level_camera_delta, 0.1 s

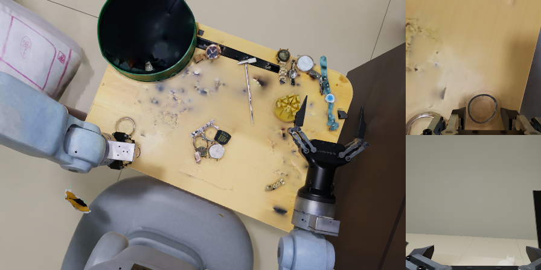R 251 706 96, 19 -3 98, 98 -1 -19, 103. L -187 1041 -1, 17 98 -3, -13 -1 -99, 41. Camera 1056, 1 100 4, 100 -1 0

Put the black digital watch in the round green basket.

R500500500500500500500 L497486500500500500501
